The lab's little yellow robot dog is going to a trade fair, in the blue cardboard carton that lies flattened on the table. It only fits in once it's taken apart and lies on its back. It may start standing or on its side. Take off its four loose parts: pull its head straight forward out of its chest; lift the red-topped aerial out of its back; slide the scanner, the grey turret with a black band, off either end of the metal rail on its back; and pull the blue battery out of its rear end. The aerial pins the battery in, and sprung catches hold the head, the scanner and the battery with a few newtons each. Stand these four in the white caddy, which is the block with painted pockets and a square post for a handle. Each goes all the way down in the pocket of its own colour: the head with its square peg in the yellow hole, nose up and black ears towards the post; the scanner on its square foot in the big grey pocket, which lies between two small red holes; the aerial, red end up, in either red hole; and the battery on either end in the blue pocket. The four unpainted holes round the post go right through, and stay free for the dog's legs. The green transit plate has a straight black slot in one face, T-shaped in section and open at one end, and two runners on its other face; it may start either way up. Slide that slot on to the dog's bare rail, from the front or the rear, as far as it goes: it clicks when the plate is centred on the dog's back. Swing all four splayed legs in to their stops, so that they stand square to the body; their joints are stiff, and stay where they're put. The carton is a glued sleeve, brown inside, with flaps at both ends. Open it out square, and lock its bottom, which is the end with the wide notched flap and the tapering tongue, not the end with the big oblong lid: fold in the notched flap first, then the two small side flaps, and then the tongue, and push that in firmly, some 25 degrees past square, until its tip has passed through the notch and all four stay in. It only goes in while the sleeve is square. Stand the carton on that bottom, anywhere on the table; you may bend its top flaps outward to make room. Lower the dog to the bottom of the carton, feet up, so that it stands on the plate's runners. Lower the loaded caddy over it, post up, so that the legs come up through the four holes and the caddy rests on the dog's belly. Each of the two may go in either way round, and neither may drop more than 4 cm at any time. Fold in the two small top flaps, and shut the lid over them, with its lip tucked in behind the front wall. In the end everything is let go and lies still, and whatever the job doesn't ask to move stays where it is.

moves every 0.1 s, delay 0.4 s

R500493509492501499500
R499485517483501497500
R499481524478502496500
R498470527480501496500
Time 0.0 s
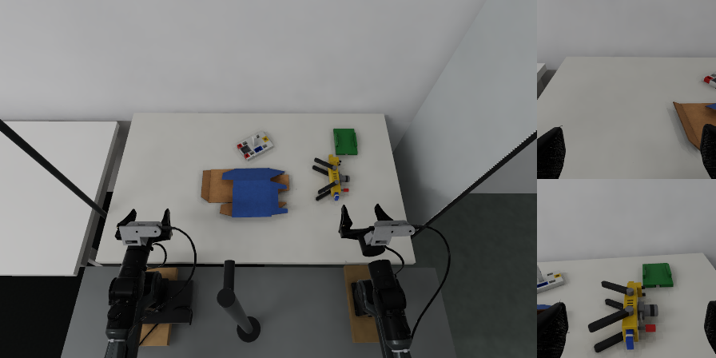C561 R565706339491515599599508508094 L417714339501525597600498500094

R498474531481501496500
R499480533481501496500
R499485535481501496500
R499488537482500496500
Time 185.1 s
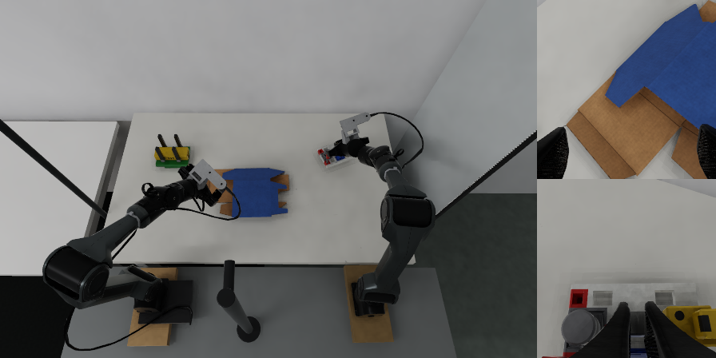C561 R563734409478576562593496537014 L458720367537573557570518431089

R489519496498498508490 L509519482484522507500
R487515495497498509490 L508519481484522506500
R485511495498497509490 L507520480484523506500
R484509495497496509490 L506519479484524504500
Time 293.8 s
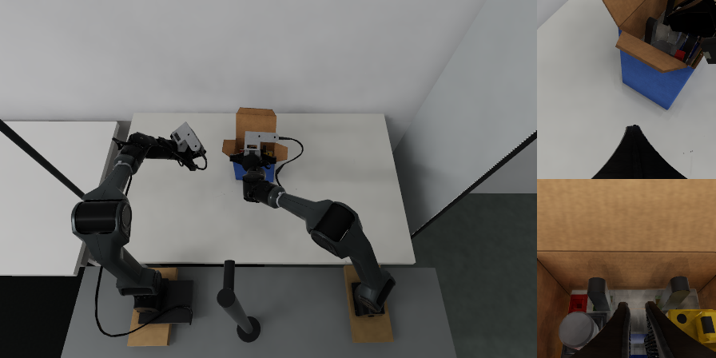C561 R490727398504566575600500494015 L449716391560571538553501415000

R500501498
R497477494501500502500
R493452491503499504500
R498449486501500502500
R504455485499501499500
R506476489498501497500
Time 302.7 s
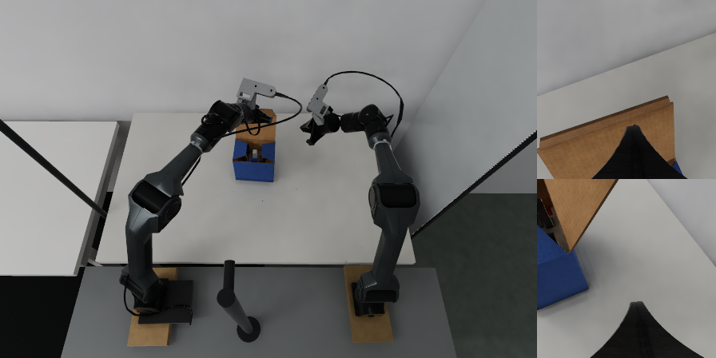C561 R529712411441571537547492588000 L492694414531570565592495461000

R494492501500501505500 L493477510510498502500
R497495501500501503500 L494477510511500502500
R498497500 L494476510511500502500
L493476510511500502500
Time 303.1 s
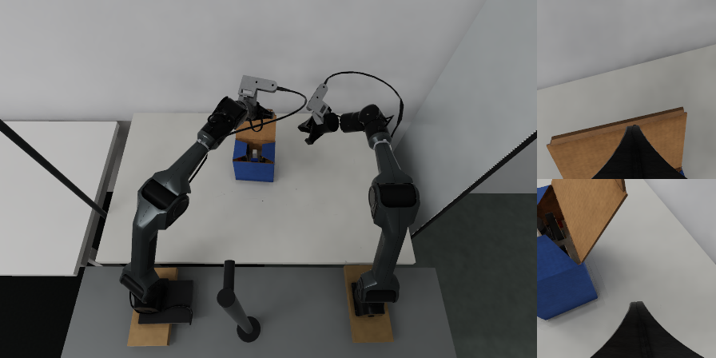C561 R527710411436568536546497589000 L491694416523572566596496472000

L494478508509500502500
L496481505507500501500
L497485503505500500500
L498490502503500500500
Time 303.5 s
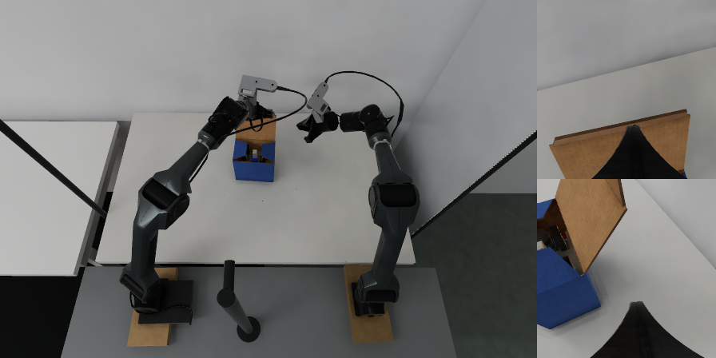C561 R526708411434566536547499588000 L490693417521571567596497472000

L499495501
hold
hold
hold
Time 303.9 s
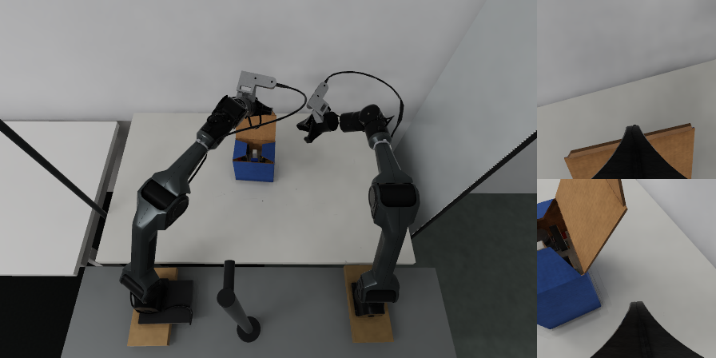C561 R526708411434566536547499588000 L489689418521567571596500472000

hold
L502510509
L505519519500499500500
L505524521
L505526519
L502518513
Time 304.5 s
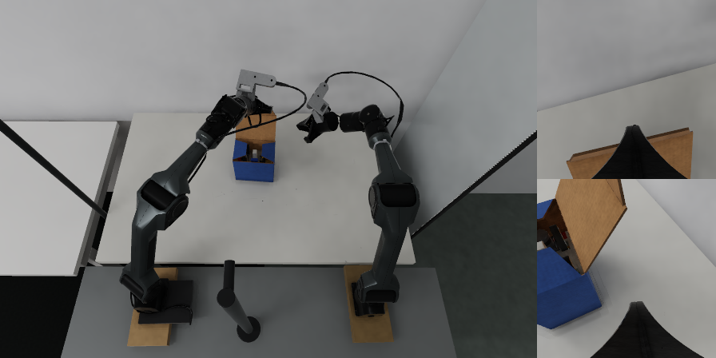C561 R526708411434566536547500588000 L490688419521566572596500472000

L501508507
L500511497499500501500
L499518488498501501500
L498519484
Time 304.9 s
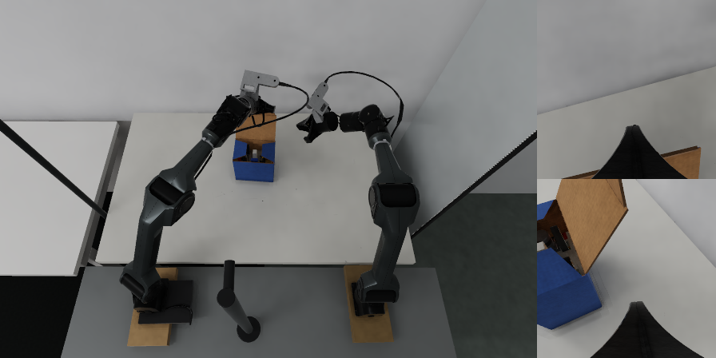C561 R526708411434566536547499588000 L491693423521566572596500472000

L499513483
L500515484
L500517485
L501515490
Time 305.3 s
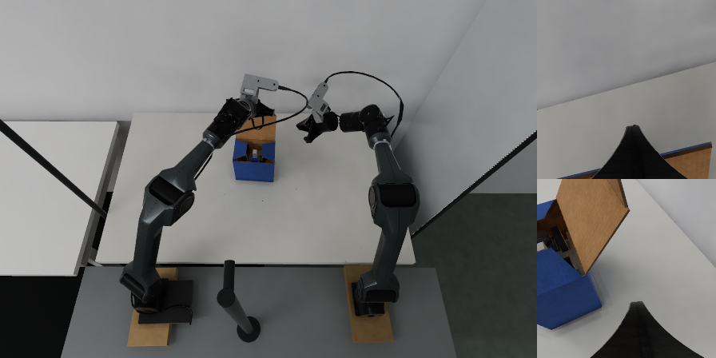C561 R526708411434566536547499588000 L491697422520567571596501472000

L502513493500499499500
L502510496
L502509497
L502509497
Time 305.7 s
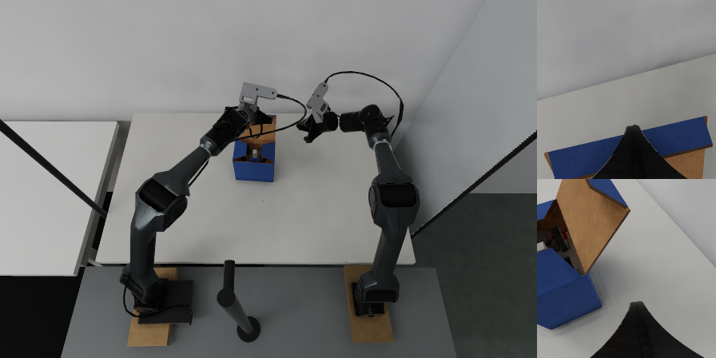C561 R526708411434566536547499588000 L490700418520567572596501472000

L501509497
R496506511501499500500 L491501488497499502540
R491512522 L481494480496498503540
R487517530502498500500 L473487474496497503540
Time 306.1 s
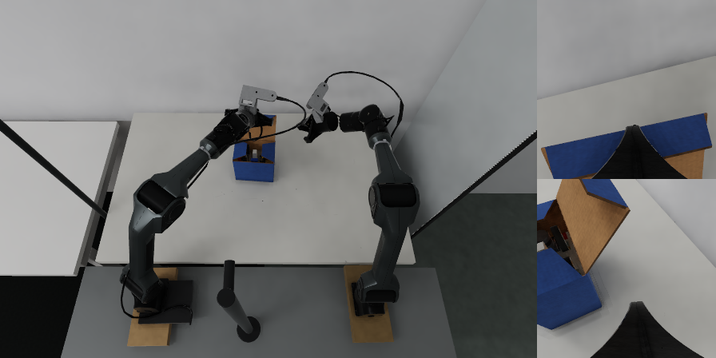C561 R526708411434566536547499588000 L490700418521565573596500473000

R489518526 L476488479496497503540
R490517526 L472495479497502502534
R490515527 L467505478497506502518
R490513528502500500500 L464509477498508501505
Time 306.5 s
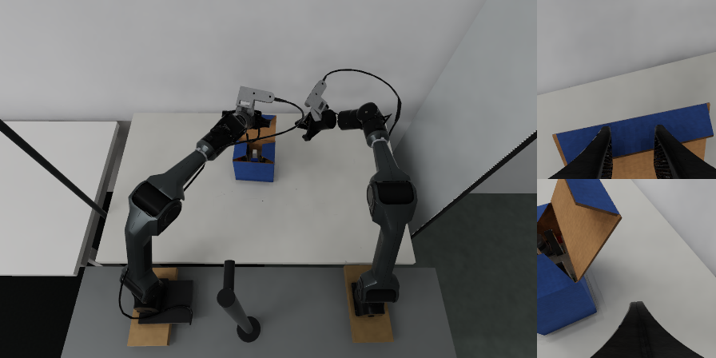C561 R524709414433565536546498589000 L487698414519566572597500474038

R492514523500500499500 L464509479499509500500
R493514518 L465510480500510500500
R495511513498501499500 L470512483500510499500
R497506507 L470513483500510499500
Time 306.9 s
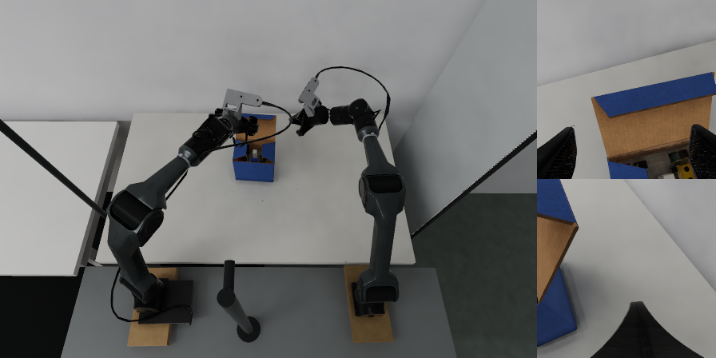C561 R520715423433565536546498589000 L478694406520568571596501471078

R499501503 L470514483499510499500
R501497502 L471514484499509499500
R501495502 L472514484498509498500
R501495502 L475515486498508498500
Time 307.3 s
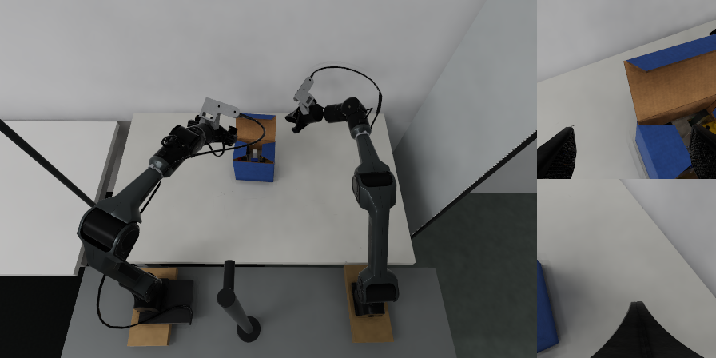C561 R518721429433566535546500589000 L465695398527567569592502461079

R501496502 L479515487497508497500
R501498501 L484517489496507497500
L492516492495504496500
L499515491494506496500
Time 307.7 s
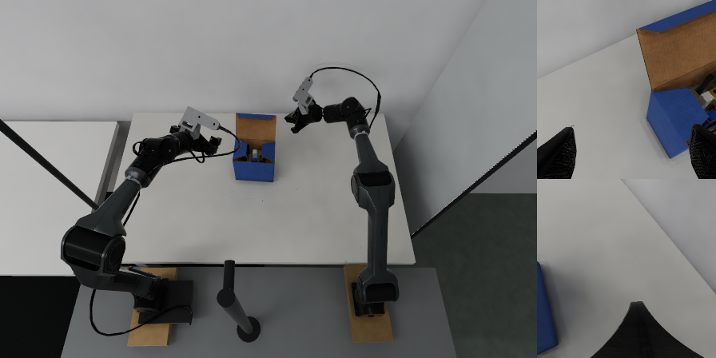C561 R517721429433566535546500589000 L454696392534566566587504451079

L502515489494508495500
L505515488493509495500
L506515489493508494500
L507514490493507494500
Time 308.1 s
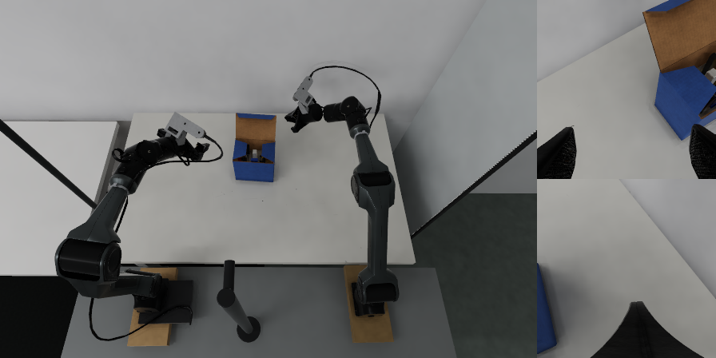C561 R517721429433566535546500589000 L447696389538565565583507445079

L507514490493508494500
L508514492493506493500
L509513493493505493500
L510513493493505492500
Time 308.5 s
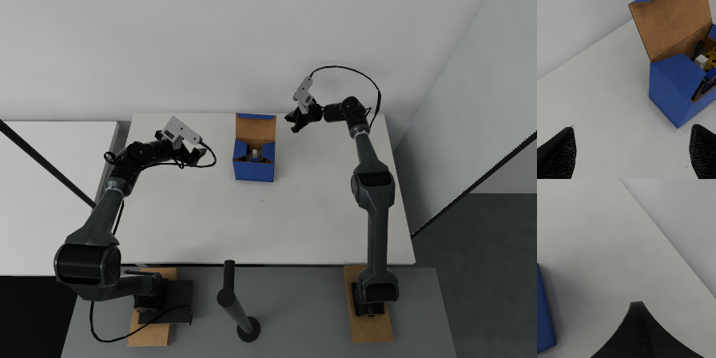C561 R517721429434566535546500589000 L446697385543566562577509437079

L510513495492503492500
L510512496492502492500
L510512498492501491500
L510512498492501491500
